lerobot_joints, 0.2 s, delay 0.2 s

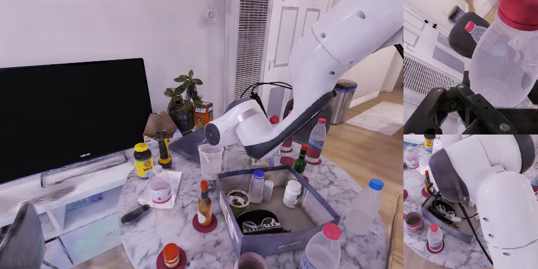R joints 32 43 -21 -98 -60 102 10, 628 -93 252, 2 -97 -24, -60 18 -78, 66. Camera 280 617 600, 63 -63 -46, -71 -70 -2
{"j1.pos": 31.9, "j2.pos": 42.6, "j3.pos": -21.1, "j4.pos": -98.1, "j5.pos": -59.8, "j6.pos": 101.8, "j7.pos": 10.0, "grip.pos": 75}

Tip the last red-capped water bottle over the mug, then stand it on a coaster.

{"j1.pos": 42.5, "j2.pos": 47.6, "j3.pos": -18.8, "j4.pos": -93.0, "j5.pos": -42.9, "j6.pos": 82.7, "j7.pos": 43.4, "grip.pos": 29}
